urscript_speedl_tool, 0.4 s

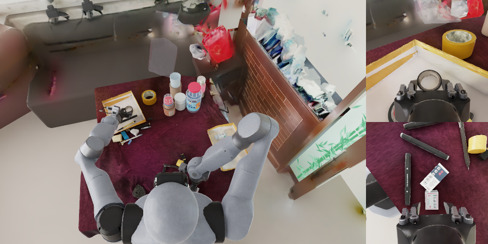R 71 1250 367, 0 100 0, 39 0 92, 56. L -386 1288 941, 18 59 79, 96 8 -28, 55. Camera 1313, 0 84 54, 100 0 0

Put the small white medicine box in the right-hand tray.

speedl(in_tool([0.004, 0.002, 0.074, 0.00, 0.00, 0.00]), a=5) # right
rq_move(98) # right
speedl(in_tool([0.003, 0.002, -0.003, 0.00, 0.00, 0.00]), a=5) # left
rq_move(50) # left
